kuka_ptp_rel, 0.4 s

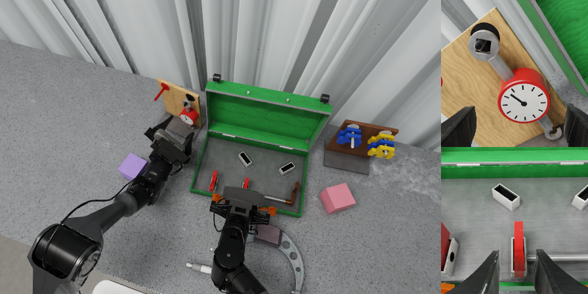R joints 54 110 -84 -63 49 92, 389 20 85, 81 5 -58, 6 -100 0, 27. L joints -9 112 -57 -2 -44 33, 527 248 97, 99 -12 -10, -16 -81 -57, 73. Camera 156 12 807, 43 13 -89, 29 -96 0

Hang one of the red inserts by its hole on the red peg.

R: PTP_REL {A1 -1.95, A2 3.82, A3 1.12, A4 -4.32, A5 -3.40, A6 4.88}
R: GRIP(26.3)
L: GRIP(73.9)
